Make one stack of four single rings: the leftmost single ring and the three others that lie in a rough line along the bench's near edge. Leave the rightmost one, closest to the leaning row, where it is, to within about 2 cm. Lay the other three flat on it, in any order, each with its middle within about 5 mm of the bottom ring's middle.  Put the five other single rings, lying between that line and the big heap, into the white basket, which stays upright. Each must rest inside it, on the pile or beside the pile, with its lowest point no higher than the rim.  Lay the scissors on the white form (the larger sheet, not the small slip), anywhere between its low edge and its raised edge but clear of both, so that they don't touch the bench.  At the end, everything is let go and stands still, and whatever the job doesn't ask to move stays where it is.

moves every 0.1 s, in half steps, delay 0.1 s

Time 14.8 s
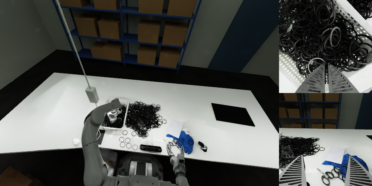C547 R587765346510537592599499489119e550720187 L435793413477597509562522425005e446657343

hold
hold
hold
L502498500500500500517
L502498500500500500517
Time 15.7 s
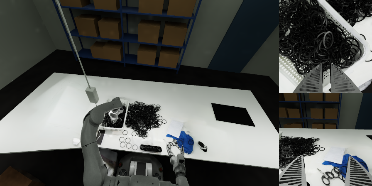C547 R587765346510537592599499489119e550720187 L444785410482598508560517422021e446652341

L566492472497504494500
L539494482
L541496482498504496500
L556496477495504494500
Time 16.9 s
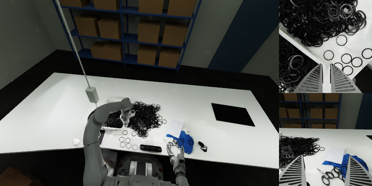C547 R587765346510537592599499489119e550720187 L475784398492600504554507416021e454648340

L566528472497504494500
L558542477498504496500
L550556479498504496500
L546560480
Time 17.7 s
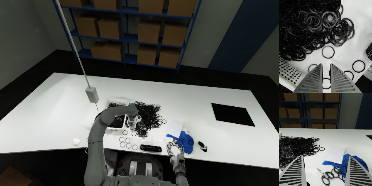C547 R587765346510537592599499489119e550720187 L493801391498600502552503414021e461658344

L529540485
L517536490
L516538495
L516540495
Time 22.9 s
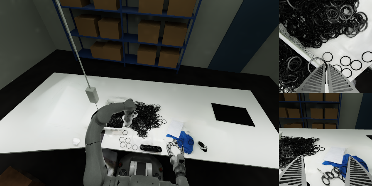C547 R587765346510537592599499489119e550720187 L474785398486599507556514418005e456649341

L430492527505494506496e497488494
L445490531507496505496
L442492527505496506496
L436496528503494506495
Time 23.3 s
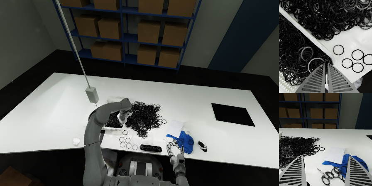C547 R587765346510537592599499489119e550720187 L462784402481598508558518421005e454648340

L436496528504494504496
L436502526504496504496
L434504524503496506496
L442504523503494506496e500510504
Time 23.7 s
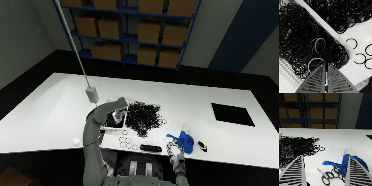C547 R587765346510537592599499489119e550720187 L446784409476597510560523423005e452649341

L465504515
L481512512
L481520510
L478524506
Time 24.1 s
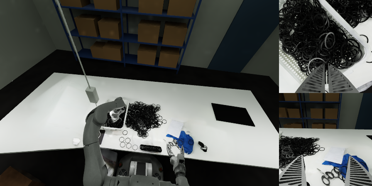C547 R587765346510537592599499489119e550720187 L440787411475596511561524424005e451651342

L482520506
L486514505
L488512505
L490510503
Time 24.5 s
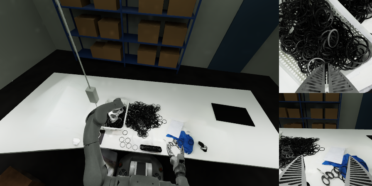C547 R587765346510537592599499489119e550720187 L437790413475596510561524424005e451654342

L492508503
L492508503
L492508503
L492508503
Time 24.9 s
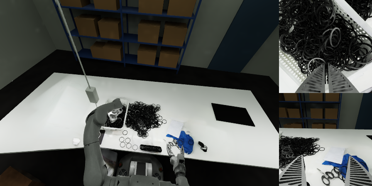C547 R587765346510537592599499489119e550720187 L435791413475596510561524424005e451655343

L496504502
hold
hold
hold
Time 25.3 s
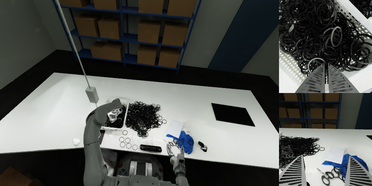C547 R587765346510537592599499489119e550720187 L435792413475596510561524424005e450656343

L500498500502500500517
L500498500502500500517
L526466482500490496514
L553434465499480490500
L554448459499480490500
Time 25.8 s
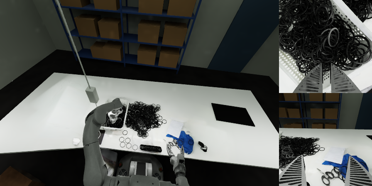C547 R587765346510537592599499489119e550720187 L440787409478597508567522429021e449653342

L550476457499484492500
L552494453499486494500
L529494471500492498500
L529496471498492496500
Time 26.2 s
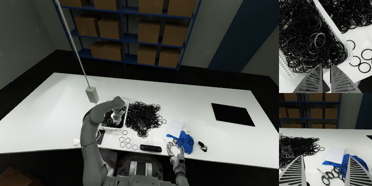C547 R587765346510537592599499489119e550720187 L449784402481598507574518435021e447648340

L547496462497488494500e511480493
L556496455499486494500e511476491
L536492481502494498500
L534494477502494496500
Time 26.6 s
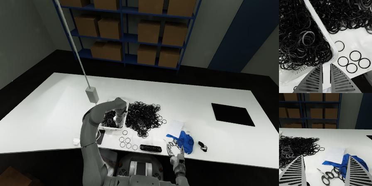C547 R587765346510537592599499489119e550720187 L458784395485599504579514441021e448645339

L549496463499488494500
L558496456499486492500
L532496477502494496500
L532502477500492496500
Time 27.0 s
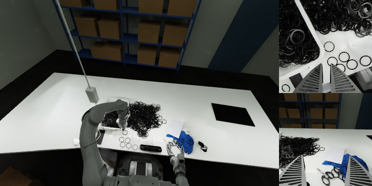C547 R587765346510537592599499489119e550720187 L468784387489599503584510447021e449643337

L545510466499486494500
L554514459499486494500
L545532466499490494500
L536550473500490496500
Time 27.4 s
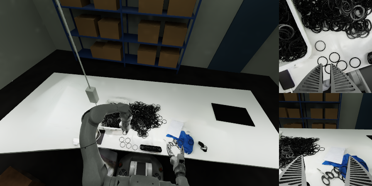C547 R587765346510537592599499489119e550720187 L476787381493600501589506454021e449642337

L529562469500490496500
L527566471500492496500e488544519
L526568474498490496500e484552522
L524570474495490494500
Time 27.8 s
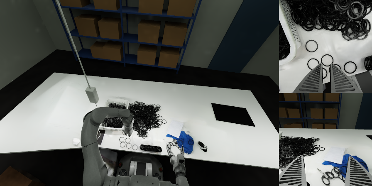C547 R587765346510537592599499489119e550720187 L484800377497600502592503461021e449649340

L514546479498494496500
L509538487
L507540491500498498500
L507542491e493540513
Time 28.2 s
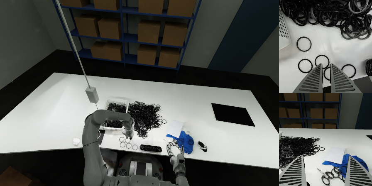C547 R587765346510537592599499489119e550720187 L486809374499600501593501464021e448656343

L507536493498498500500e491538511
L501532492
L499526494500498500500
L502518498
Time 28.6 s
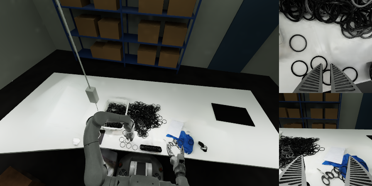C547 R587765346510537592599499489119e550720187 L487816373499600500594501465021e447662345

L502510496
L500508496
L500510498
L500512500
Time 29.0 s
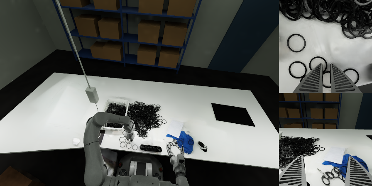C547 R587765346510537592599499489119e550720187 L487817373500600500594500465021e447663345

L502510500e492514503
L502506500e490514501
L496508496
L496506496
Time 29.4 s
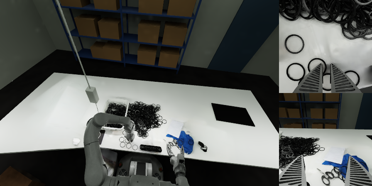C547 R587765346510537592599499489119e550720187 L488819373500600501594500466021e447666345

L498502496
hold
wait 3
L498500500498500500494
L500500500498500500494
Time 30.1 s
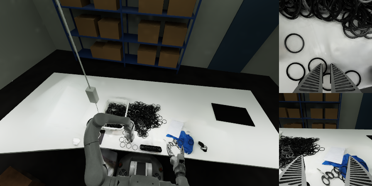C547 R587765346510537592599499489119e550720187 L487820373500600500594501466018e446666345

L502502500500500500492
L504502496
L502502498500500500488
L502502500500500500491
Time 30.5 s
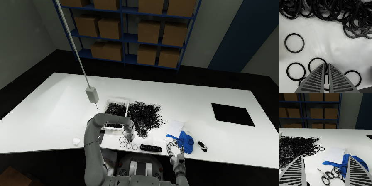C547 R587765346510537592599499489119e550720187 L487820373499600500594500465006e446666345

L500500500500500500495
L500500500500500500495
L500500500500500500495
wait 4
L502466500
L502430500
L487398513500508504496
